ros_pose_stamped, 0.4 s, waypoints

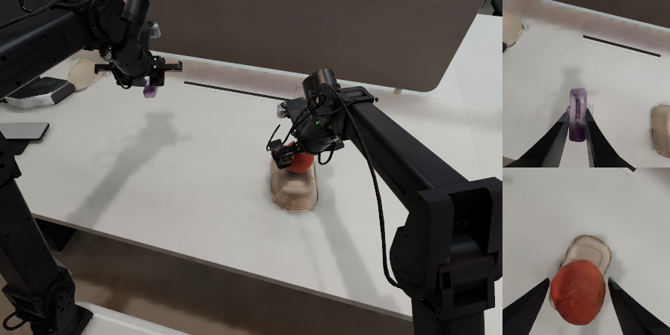R 464 4 92, 32 31 -89, 69 -72 0, 87. L 459 356 203, 52 19 -83, 34 -94 0, 25. Camera -22 -58 612, 61 22 -76, 34 -94 0
right_pose: {position: {x: 0.4639, y: 0.0043, z: 0.0920}, orientation: {x: -0.904, y: -0.361, z: -0.214, w: 0.086}}
right_gripper: {position: 0.0874}
left_pose: {position: {x: 0.4592, y: 0.3565, z: 0.2029}, orientation: {x: -0.942, y: -0.166, z: -0.286, w: 0.050}}
left_gripper: {position: 0.0247}

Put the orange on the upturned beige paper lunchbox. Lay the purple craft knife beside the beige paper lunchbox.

right_pose: {position: {x: 0.4546, y: -0.0035, z: 0.1109}, orientation: {x: -0.906, y: -0.360, z: -0.207, w: 0.086}}
left_pose: {position: {x: 0.4459, y: 0.2343, z: 0.2226}, orientation: {x: -0.959, y: 0.004, z: -0.283, w: -0.003}}
left_gripper: {position: 0.0000}
